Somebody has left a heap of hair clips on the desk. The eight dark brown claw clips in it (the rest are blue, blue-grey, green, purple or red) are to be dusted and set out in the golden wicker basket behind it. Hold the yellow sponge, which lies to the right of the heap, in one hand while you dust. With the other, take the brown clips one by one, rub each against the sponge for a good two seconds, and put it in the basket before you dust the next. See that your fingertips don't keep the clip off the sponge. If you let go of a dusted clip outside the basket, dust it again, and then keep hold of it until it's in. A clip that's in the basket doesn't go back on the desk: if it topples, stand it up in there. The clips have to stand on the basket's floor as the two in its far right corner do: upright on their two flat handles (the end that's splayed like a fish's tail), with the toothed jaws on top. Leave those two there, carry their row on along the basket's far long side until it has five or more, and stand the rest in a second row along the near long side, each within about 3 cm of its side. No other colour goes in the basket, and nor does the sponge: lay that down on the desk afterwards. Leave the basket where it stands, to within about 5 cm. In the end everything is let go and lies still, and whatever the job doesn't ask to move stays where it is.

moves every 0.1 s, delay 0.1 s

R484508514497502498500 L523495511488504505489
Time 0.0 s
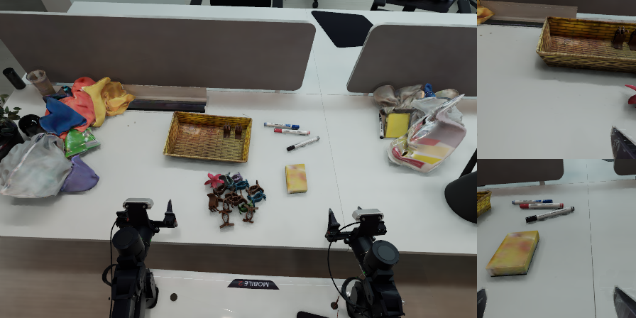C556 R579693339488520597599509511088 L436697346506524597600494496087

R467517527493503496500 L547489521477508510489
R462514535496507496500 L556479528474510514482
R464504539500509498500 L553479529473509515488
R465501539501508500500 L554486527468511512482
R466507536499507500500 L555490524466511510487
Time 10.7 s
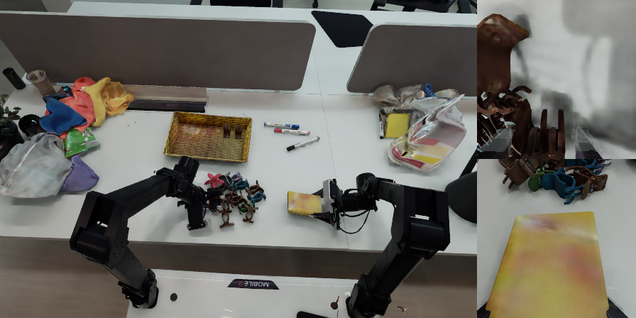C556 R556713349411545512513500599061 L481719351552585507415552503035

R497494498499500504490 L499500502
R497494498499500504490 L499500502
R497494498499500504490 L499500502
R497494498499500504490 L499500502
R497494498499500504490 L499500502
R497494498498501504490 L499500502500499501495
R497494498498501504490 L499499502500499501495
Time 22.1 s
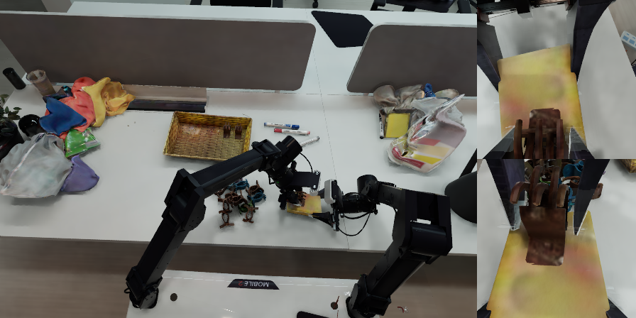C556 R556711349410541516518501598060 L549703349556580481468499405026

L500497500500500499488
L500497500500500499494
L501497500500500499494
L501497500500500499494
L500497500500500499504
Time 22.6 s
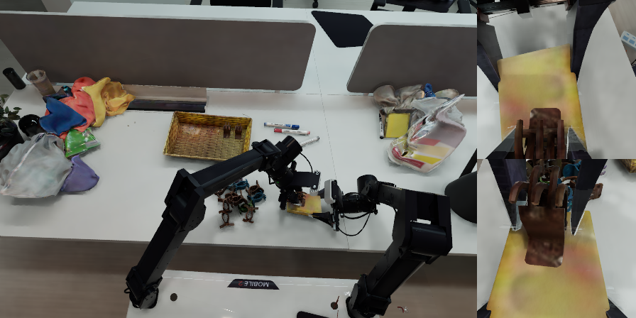C556 R556711349410541516518501598060 L549703349556580481468499405025

L500498500
L500498500
L501497500
L500497500
L500497500
L500498500
L500497500
L501497500
L500497500
L500497500
L500497500
L500503497
L500509495
L505507495
R499498500 L510505495
R499497500 L510504503
R499497500 L507504513
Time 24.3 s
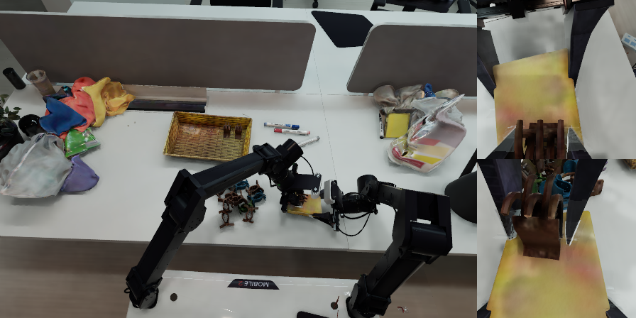C556 R556712349411542515517501598060 L552705348558579481468501405025

R498497500 L497504515
R498497500 L489505513
R498498500 L486505502
R498498499 L485504491
R499497500 L490504484
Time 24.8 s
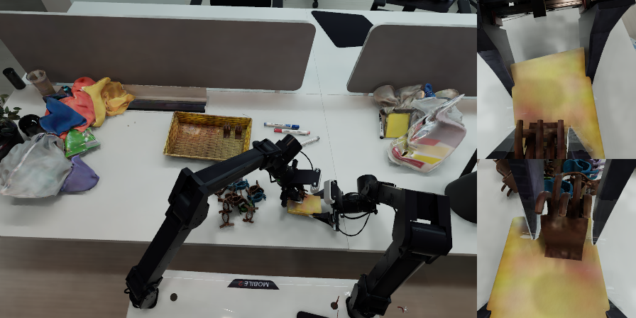C556 R556712349411542515517501599060 L550705351559579480468500405025

R499496501 L498504481
R499496501 L507503488
R499496501 L512503496
R499496501 L509503510
R499497500 L504504518
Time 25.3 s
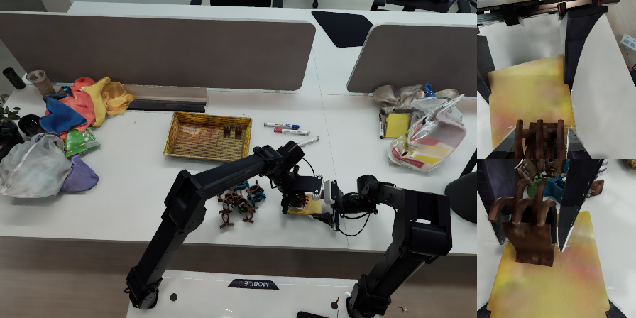C556 R556712349411542515517501599060 L553705348558579481467501405025

R499497500 L495504517
R499498500 L488505514
R499498500 L485505501
R499498500 L485505491
R499498500 L490505484
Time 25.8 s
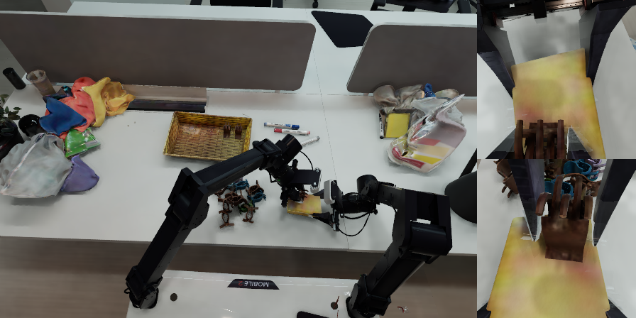C556 R556712349410542515517501599060 L550705351559578480468500405025

R499498500 L498504481
R500498500 L506504488
R500498501 L511503496
R500498501 L508504509
L504505518
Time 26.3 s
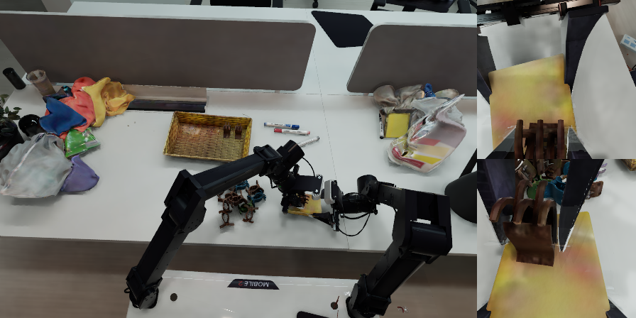C556 R556712349410541516518501598060 L553704348558579481467501405025

L495505517
L488505514
L485506502
L485505491
L490505485501499503500
